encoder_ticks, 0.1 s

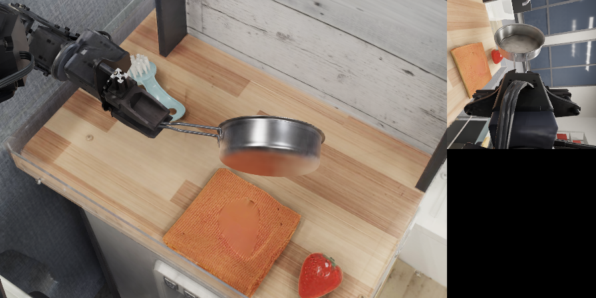R joints 45 28 15 -52 112 63, 248 86 128, 2 -99 -17, -16 -17 97, 15. Camera 21 -144 596, 43 29 -85, 56 -83 0
2557,2368,2219,1459,3324,2770,15

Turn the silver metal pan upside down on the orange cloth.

2550,2363,2225,1464,3319,2463,0
